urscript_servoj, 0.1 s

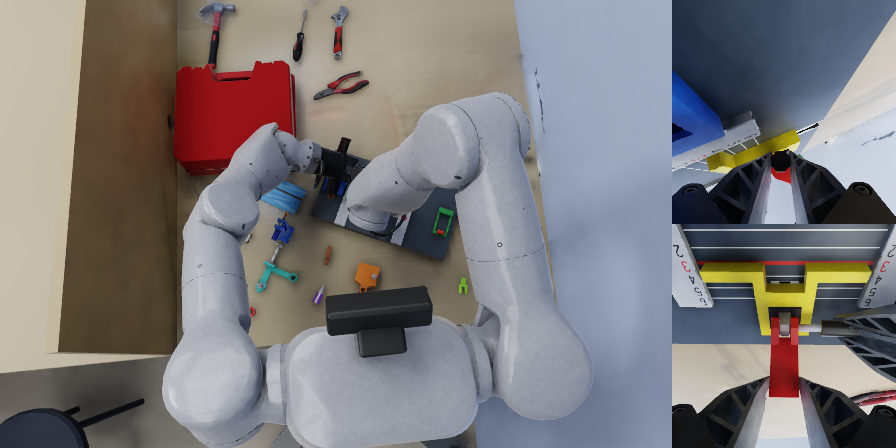R joints 25 -99 -71 -106 27 39 21, 441 -122 89, 57 -27 -78, 43 90 1, 19. L joints 22 -83 35 -32 123 48 46, 454 -79 48, -16 -84 -52, 83 -40 39, 11. Camera 22 50 1057, 30 -3 -95, -10 -99 0
servoj([0.4288, -1.7333, -1.2314, -1.8518, 0.4793, 0.6885, 0.3663]) # right
rq_move(195) # right
servoj([0.3896, -1.4405, 0.6066, -0.5530, 2.1511, 0.8320, 0.7993]) # left
rq_move(220) # left

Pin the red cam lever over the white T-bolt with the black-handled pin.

rq_move(255) # right
servoj([0.3865, -1.4393, 0.6080, -0.5669, 2.1554, 0.8268, 0.7873]) # left
rq_move(255) # left
